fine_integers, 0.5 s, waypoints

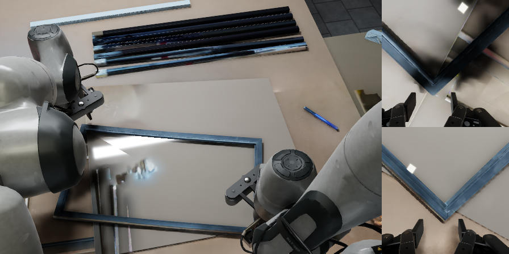R 271 -189 36, -1 0 -100, 48 -88 -1, 56. L 697 235 32, 0 0 -100, -47 88 0, 56. Camera -8 44 986, 54 -11 -83, -19 -98 0
27088,-18874,3551,-30395,-7701,97,5552,69669,23504,3238,7561,-30476,-63,5632

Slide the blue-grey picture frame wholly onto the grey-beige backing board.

27147,-18890,3161,-30434,-7704,32,5623,69654,23562,2825,7440,-30496,-64,5623
